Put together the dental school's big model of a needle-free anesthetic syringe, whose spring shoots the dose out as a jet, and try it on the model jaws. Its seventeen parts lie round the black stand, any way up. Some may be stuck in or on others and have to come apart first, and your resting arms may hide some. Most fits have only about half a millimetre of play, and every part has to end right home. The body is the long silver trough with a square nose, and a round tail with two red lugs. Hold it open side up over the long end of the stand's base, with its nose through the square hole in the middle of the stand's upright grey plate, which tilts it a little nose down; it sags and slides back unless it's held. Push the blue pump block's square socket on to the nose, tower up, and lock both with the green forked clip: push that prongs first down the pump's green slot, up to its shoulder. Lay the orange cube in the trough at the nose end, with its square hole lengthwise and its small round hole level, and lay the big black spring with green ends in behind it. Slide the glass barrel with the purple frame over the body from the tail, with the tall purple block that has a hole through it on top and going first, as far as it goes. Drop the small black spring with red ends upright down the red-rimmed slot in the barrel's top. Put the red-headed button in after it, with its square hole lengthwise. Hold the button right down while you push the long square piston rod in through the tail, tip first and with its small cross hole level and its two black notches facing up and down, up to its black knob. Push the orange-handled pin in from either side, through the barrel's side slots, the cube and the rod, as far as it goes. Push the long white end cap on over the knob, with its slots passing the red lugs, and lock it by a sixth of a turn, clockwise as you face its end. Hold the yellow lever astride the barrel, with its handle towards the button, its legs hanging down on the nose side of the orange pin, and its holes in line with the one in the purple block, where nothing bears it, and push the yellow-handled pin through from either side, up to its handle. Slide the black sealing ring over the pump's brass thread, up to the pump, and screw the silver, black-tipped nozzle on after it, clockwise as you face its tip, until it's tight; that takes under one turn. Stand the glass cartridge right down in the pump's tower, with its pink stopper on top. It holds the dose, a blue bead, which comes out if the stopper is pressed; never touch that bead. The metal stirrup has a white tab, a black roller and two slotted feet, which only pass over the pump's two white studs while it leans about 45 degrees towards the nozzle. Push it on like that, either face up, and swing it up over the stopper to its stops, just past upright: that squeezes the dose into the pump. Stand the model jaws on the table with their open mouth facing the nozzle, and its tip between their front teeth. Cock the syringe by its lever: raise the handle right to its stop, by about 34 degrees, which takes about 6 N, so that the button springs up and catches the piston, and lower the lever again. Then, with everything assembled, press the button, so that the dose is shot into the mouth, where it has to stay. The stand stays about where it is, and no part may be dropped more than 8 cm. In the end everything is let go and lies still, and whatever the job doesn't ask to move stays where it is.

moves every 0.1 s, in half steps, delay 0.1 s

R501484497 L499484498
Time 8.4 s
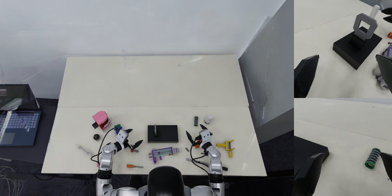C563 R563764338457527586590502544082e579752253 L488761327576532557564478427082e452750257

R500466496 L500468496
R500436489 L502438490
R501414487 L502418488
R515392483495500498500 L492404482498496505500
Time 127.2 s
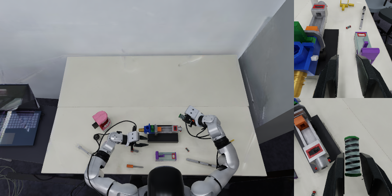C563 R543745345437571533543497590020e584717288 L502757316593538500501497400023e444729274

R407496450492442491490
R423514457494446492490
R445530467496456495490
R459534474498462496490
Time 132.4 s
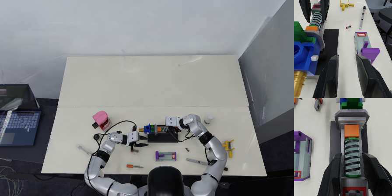C563 R525758334434575499499500600028e576721294 L502757316593538500501497400023e444729274

hold
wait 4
R498478501500500500530
R496458500500500500530
R496442484496496502518
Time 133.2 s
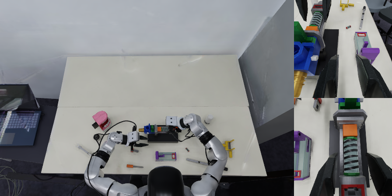C563 R526756335435576501500499600054e577720294 L502757316593538500501497400023e444729274

R496438469493490503500
R503468445492488506500
R506500428492488508500
R505516420494486507500
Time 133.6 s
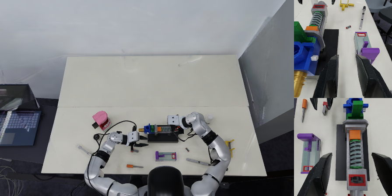C563 R528750328434575495497503600057e581717291 L502757316593538500501497400023e444729274

R500524422499490507500
R501532426501492508500
R501538426502494510500
R496542434504498509500
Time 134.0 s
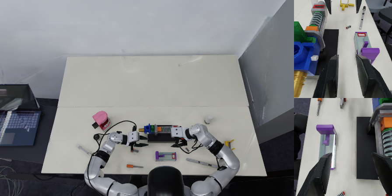C563 R531757315433574493494505600057e588720283 L502757316593538500501497400023e444729274

R490540441507500510500
R488538451506500508500
R490530461505500507500
R486526473504500505500
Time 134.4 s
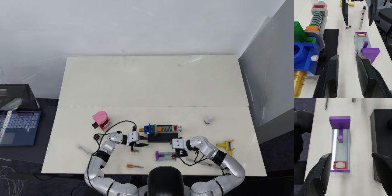C563 R530765307430571496496502600057e592724276 L502757316593538500501497400023e444729274

R488526481
R487524486503500501500
R489522483
R489520483501500502500
